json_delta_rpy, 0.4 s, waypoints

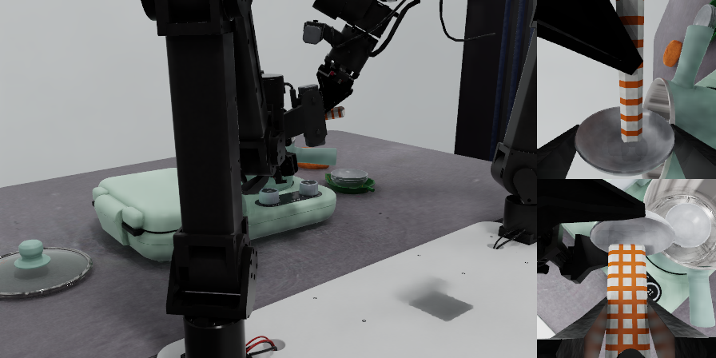R 237 -58 206, 35 33 -88, 70 -72 0, 33. L 285 -11 192, 69 -72 -2, -14 -11 -98, 77. Camera -440 593 361, 75 -61 -27, -63 -78 0

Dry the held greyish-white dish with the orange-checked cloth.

{"right": {"position": {"x": 16.8, "y": 14.8, "z": -0.6}, "rotation": {"roll": 0.3, "pitch": -0.5, "yaw": -0.2}, "grip": 0.24}, "left": {"position": {"x": 0.2, "y": 0.4, "z": 0.0}, "rotation": {"roll": -0.1, "pitch": 0.0, "yaw": 0.0}, "grip": 0.74}}
